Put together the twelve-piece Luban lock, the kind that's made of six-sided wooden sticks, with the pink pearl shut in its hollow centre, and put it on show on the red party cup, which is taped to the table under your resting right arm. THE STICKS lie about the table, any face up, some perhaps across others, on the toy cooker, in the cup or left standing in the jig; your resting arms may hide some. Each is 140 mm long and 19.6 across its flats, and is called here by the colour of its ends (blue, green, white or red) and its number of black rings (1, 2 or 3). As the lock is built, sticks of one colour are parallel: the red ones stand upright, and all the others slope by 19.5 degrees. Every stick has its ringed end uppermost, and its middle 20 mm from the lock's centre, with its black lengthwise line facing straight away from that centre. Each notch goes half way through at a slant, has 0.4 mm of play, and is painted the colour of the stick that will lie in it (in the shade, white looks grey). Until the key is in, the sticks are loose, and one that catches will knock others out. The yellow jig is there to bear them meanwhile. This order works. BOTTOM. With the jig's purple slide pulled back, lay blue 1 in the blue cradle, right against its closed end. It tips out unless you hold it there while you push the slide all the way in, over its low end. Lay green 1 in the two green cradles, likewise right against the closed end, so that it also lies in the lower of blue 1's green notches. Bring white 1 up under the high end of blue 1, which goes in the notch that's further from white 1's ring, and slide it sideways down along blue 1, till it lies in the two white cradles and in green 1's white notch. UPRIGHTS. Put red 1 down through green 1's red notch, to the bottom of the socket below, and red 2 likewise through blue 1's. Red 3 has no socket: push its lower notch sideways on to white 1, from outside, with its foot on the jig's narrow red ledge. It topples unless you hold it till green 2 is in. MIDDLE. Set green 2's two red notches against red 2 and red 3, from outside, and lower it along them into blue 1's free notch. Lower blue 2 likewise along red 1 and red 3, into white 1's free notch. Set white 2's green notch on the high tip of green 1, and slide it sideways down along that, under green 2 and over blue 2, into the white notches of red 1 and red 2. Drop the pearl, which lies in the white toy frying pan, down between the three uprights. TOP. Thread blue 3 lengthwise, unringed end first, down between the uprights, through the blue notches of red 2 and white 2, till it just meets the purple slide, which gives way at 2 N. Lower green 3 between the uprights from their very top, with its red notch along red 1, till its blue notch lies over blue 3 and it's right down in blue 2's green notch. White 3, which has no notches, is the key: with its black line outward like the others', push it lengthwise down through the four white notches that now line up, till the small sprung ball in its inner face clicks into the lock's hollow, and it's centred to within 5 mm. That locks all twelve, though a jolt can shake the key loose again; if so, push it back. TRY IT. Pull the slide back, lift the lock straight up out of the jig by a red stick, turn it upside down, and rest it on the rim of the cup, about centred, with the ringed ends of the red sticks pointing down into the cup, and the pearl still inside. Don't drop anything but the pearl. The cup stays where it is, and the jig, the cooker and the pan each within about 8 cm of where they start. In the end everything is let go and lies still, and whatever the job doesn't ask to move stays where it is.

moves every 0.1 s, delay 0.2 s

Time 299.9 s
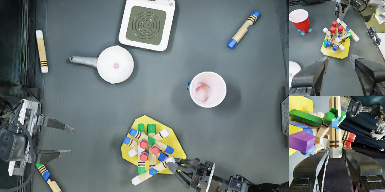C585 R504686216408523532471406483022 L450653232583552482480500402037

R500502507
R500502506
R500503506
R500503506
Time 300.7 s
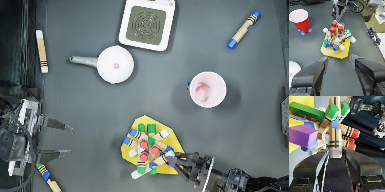C585 R503687220408522532471406482022 L450653232583552482480500402037

R500503506
R500503505
R500504506
R500502504
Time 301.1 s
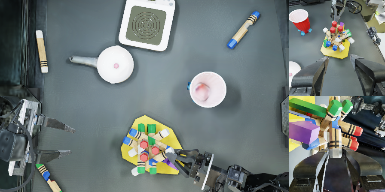C585 R503688222408522532471406482022 L450653232583552482480500402037

R501502502
R501502501
R501502501
hold
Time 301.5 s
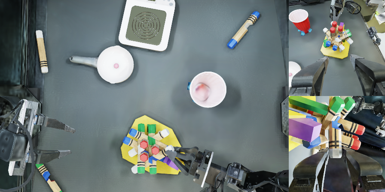C585 R503689223408522532471406482022 L450653232583552482480500402037

hold
R500501502
R500501504
R500502506
R500502506
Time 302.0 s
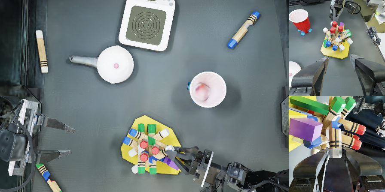C585 R503689224408523532471406483022 L450653232583552482480500402037

R500502506
R500503505
R500503505
R500503506
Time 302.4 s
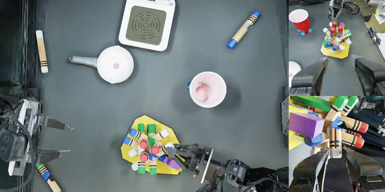C585 R503689226408522532471406483022 L450653232583552482480500402037

R500502504
R500501502
hold
hold
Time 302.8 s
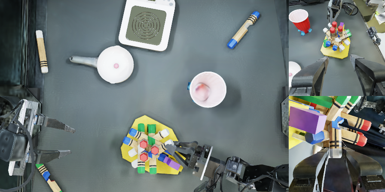C585 R503690227408522532471406483022 L450653232583552482480500402037

R501501501500500500517
R501501501501500500517
R500501500501500500514
hold
hold
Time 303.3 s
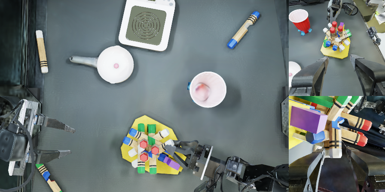C585 R503690227408522532471406482036 L450653232583552482480500402037

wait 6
R500495498500499501500 L501500502501500501500
R501491495501498502500 L503501503
R512490491499499502500 L505508512502498506495
R523489486 L506513519501497510495
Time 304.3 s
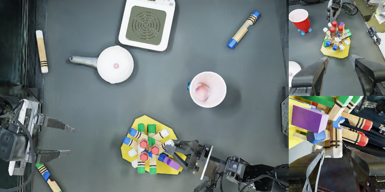C585 R503690227408522532471406482037 L450654232583553483480500402037

R528487486492497501500 L507518526500496514500
R529487489487496501500 L507520528499496515500
R522488498482496501500 L508521528500497515500
R515490502480496501500 L509521527500497515500
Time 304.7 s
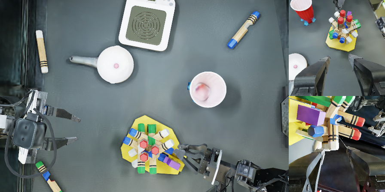C585 R510687225407522530472405485037 L452661240575564487482501402032

R511490501479495500500 L509521527500497516500
R510490503479496500500 L509520528501497516500
R510490502479497500500 L510520529501497515500
R511490502479497500500 L510520531501497515500
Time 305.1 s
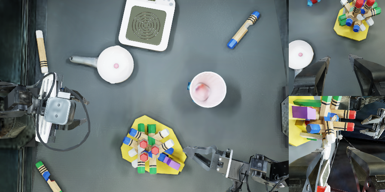C585 R515684225406528520473404508037 L454670250561579491487498401032

R511491502479497500500 L510520531501497515500
R511491502479497500500 L510520531502497515500
R511491502479498499500 L510520531502498515500
R512491502479498499500 L510521531502498516500
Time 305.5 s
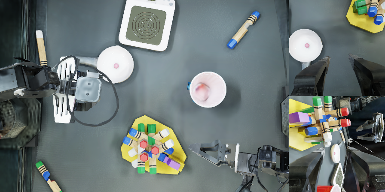C585 R519680226406532509473409532037 L457679261544590494492497400032

R512491502479498498500 L511520532502497515500
R512491502480498498500 L510520531502497515500
R513490502480499498500 L511519531502497515500
R513490502480499497500 L510518532502497515500
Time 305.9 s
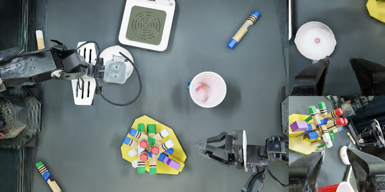C585 R522676227406533499471421555037 L460689272524597497495498400032

R514490502480500496500 L509521530502497514500
R514489503480501496500 L508524527501497513500
R509494501488500497500 L506514517501498508500
R509492502488500497500 L503511508501499503500
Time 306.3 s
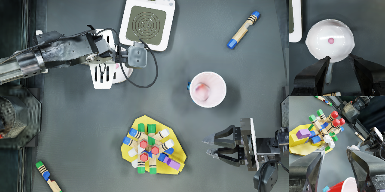C585 R526671228407535490469439573037 L463699283505600498498498400032

R512490502484501495500 L502513504
R515487505482503494500 L502508502
R516485505481503493500 L499502500
R516482504481505492500 L497497499
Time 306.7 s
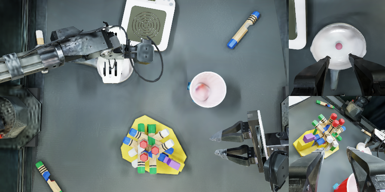C585 R531667229408536485468455584037 L465705287500600499499499400032

R516479503481506491500 L496497499
R515479504484507490500 L497496499
R514480504489507490500 L497496499
R510483504493505492500 L498496500
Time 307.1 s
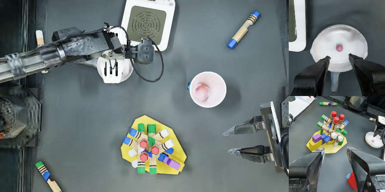C585 R537662231411542481471481594037 L465706287500600499499499400032

R508486504496504494500 L499495500
R506487503495505494500 L500495500
R504489502496505495500 L500496500
R503489501497503496500 L501498500
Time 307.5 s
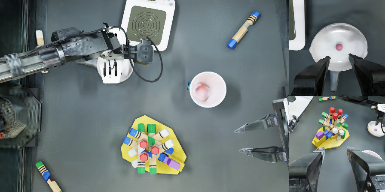C585 R542657233414549483477494597037 L464706287499600499500499400032

R503489499497502496500
R502490498497502497500
R501493498498501498500 L501498499
R499495497 L502496498
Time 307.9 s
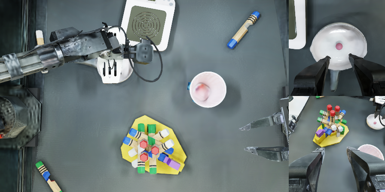C585 R544655234416553485482499598037 L464705287500600499500499400032

R498494497 L503496498
R497495497 L503497499
R497495497 L504498499
R497495497 L504498500
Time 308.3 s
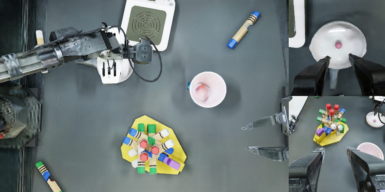C585 R545655234417554486483500599037 L464705286499600499500499400032

R498497498 L504498500
R499500498 L504498500
L504498500
L504498500
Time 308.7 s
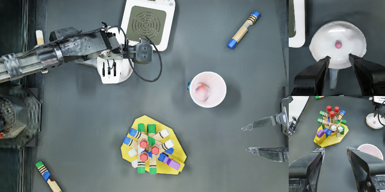C585 R544653234417553486483500599037 L464705286499600499500499400032

L503498500
L502499500
hold
hold
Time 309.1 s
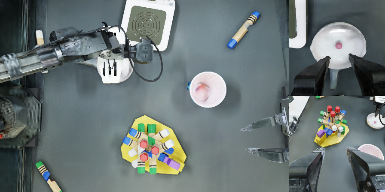C585 R544653234417554485483500598037 L464705287500600499500499400032

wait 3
L500500499
L501500499500501500500
L501509498
L502517498500502499500
L500521498
L496524497
L494523498499501503500
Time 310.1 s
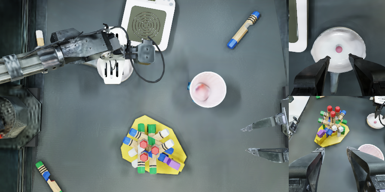C585 R544653233417554485483500598037 L466706286503600500499500400032

L493520497499501503500
L492519497499501504500
L493517497499501503500
L493518497499501503500
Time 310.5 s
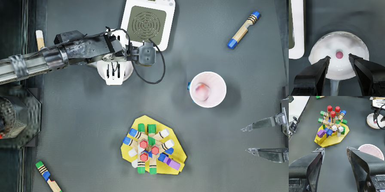C585 R544653233417554485483500598037 L467710286504600501499501400032

L493518498499500503500
L492514499499500503500
L491511500499499504500
L491510499499499504500
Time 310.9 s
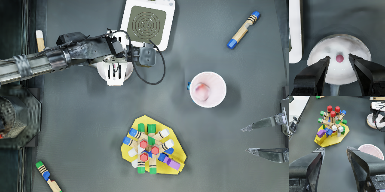C585 R544653233417554485483500598037 L467713286504600501499501400032

L491510499499499504500
L491509499499499503500
L492509499499500503500
L492509499499500503500
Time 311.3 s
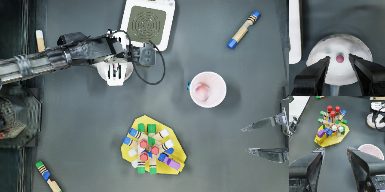C585 R544653233417554485483500598037 L467713286503600501499501400032

L493507500
L495504500
L498502500
hold
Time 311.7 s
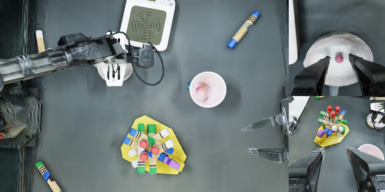C585 R544653233417554485483500598037 L466715286501600500499500400032

hold
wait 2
L499501500500500500476
L499500500500500500476
L500500501500500500487
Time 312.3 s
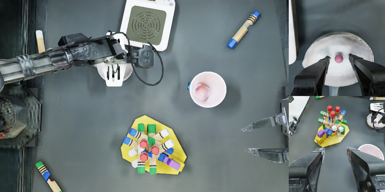C585 R544653233417554485483500598037 L465715286501600500499500400027

L501499501500500500494
L501499500500500500494
L500500500500500500493
hold
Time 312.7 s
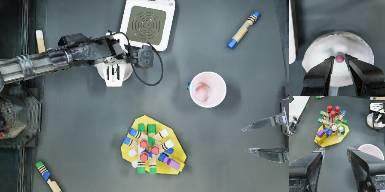C585 R544653233417554485483500598037 L465716286501600500499500400016

hold
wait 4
R499503501501500499500 L503495501500500499490
R498505503501501498500 L506490502501500497490
R499508508502499496500 L506480502501500497490
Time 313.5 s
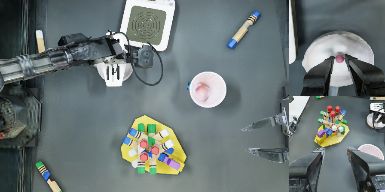C585 R544653233417554485483500598037 L465716286500600500499500400016

R500510513502498495500 L507470502501500497490
R501511520501499494500 L507464500501500497490
R503511521500498493500 L507463497501500497490
R504513522501496492500 L511462487501500497490
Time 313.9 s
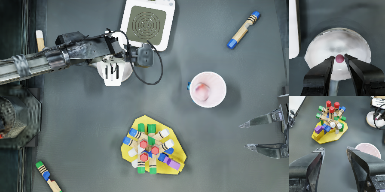C585 R544656236420558485479496598037 L465711286500600500499500400016

R504513523501495492500 L514462479
R503511518499497493500 L515467477500501497490
R503513522500496492500 L515470473500502497490
R505517526503493489500 L516469472
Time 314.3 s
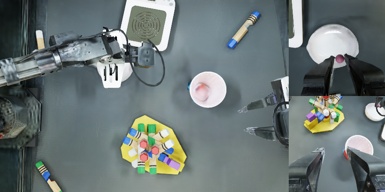C585 R546662245426566484473493596037 L466701282500600500500500400016

R505516527503494490500 L515471473
R506517527503494490500 L517472471500501498490
R506519529504493489500 L518471469
R506517526503494490500 L517474472
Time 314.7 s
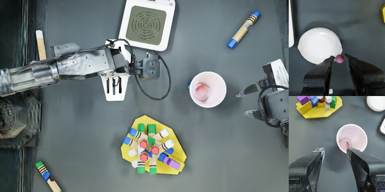C585 R547668254436575482464492593037 L470693274501600499500499400016

R506517528504494489500 L517475470500502499490
R507518530505492488500 L518474468
R506516526504493490500 L516478471
R507517528504494490500 L516481468
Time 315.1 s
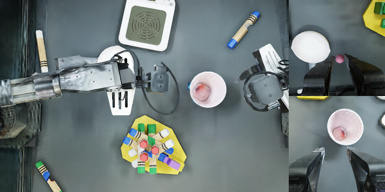C585 R549675264449584482454491588037 L474685264500600499500499400016

R507519530505493489500 L516480466
R507516527505494490500 L514482469
R507516529505493490500 L514482466
R507518531506492489500 L514483463
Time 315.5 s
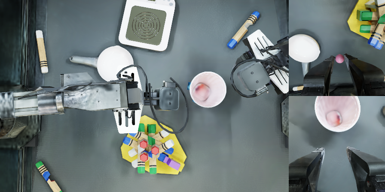C585 R551682275462591484445492583037 L479679254500600499500499400016

R507517528505494490500 L513484465
R508517528505494490500 L514486463
R508517531506492489500 L515486462
R508516528505493490500 L514487465
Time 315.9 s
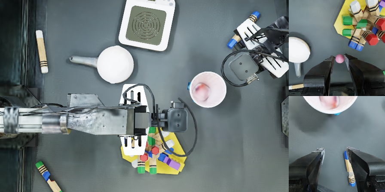C585 R552688284476596487436494577037 L483675243500600499500499400016

R508516529506493490500 L515489464
R508516529506493489500 L515491465
R508515528505494490500 L514492466
R505508517503496494500 L509493477
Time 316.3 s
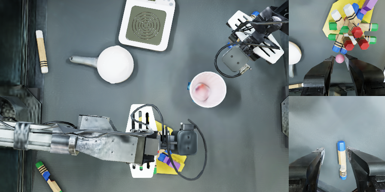C585 R554695295490599493428498570037 L487672232500600499500499400016

R504508511502498496500 L505498487500501499490
R504510509502498497500 L504501493
R504511508502498498500 L504502494
R504509507 L503501494
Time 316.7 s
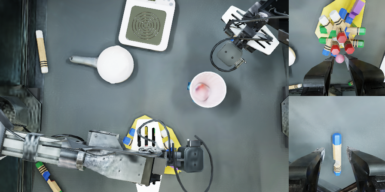C585 R555700301498600496425501566037 L490672226499600500499500400016

R504507504501499498500 L503501494
R505506503 L502502494
R505506503501500498500 L501503494
R503504503 L500503494
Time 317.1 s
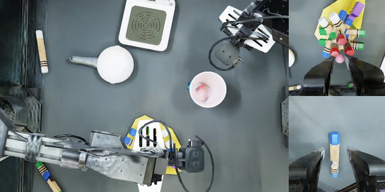C585 R556704303500600498423501564037 L491673225500600499500499400016

R502500500 L500502494
R502496498 L499501495
R501495498 L499501496
R501495498 L500500496
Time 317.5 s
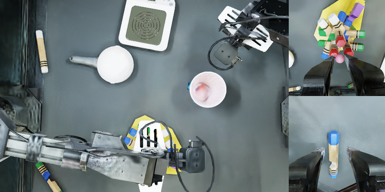C585 R556706304501600499423502563037 L491673225500600499500499400016

R502495499 L500499496
R502496499 L499499495
R501495499 L500499497
R501496498
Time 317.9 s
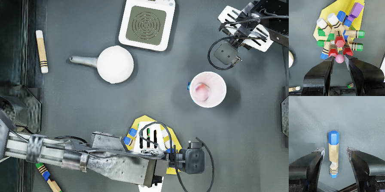C585 R556706304501600499423502564037 L491674224500600499499499400016

R501496499
R500496500
R500497500
hold
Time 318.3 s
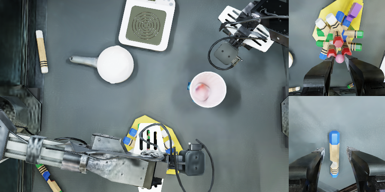C585 R556705304502600499423502564037 L491674224501600499499499400016

hold
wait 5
L500502501
L500505500
L500504500
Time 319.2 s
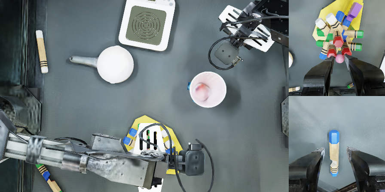C585 R556705304501600499423501564037 L491674224500600499499499400016

L500505500
L500507500
L500505500
hold
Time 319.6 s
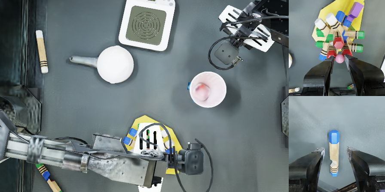C585 R556705304501600499423501564037 L491676224500600499499499400016

hold
hold
hold
L500499500500500500514
L500499500500500500510
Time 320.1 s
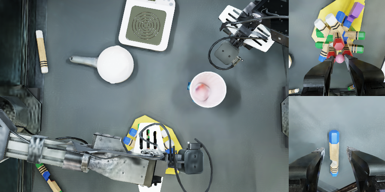C585 R556705304501600499423501564037 L491677224501600499499499400016

L500499500500500500506
L500499500
hold
hold
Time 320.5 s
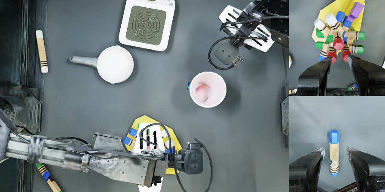C585 R556705304501600499423502564037 L491677224501600499499499400025

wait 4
R500497500501500501500
R500494500
R509490511 L500489500
R520489522 L500478501500500499500
